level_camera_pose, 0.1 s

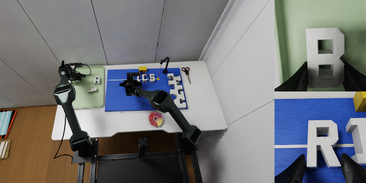R -49 1023 639, -3 70 72, 100 0 4, 50. L -471 1035 668, -2 96 27, 100 0 7, 40. Camera 1057, 0 88 47, 100 0 0
R488756410497570572600500504050 L382759417498596527600500507040

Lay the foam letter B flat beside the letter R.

R488756410498570572600500504049 L382753417497596527600501507018
